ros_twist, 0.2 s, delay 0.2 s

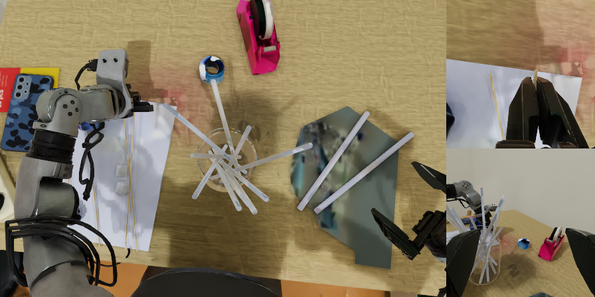R 212 -226 270, 57 81 10, 81 -58 8, 78. L 369 200 44, 42 -13 -90, 10 -98 19, 2. Camera 149 19 701, 20 -1 -98, 12 -99 4

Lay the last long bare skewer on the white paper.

right_twist: {linear: {x: 0.000, y: 0.000, z: 0.000}, angular: {x: 0.00, y: 0.00, z: 0.00}}
right_gripper: {position: 0.079}
left_twist: {linear: {x: -0.006, y: 0.000, z: -0.025}, angular: {x: 0.07, y: 0.00, z: 0.00}}
left_gripper: {position: 0.000}
